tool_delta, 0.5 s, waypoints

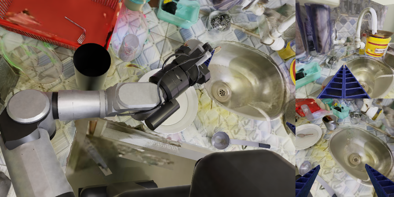R 699 630 152, -47 57 67, 83 2 56, 103. L 355 578 325, 77 2 64, 64 -5 -77, 2. Camera 842, 25 93 26, 97 -26 0

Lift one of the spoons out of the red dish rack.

R510499523502515530500 L500499500500500500498
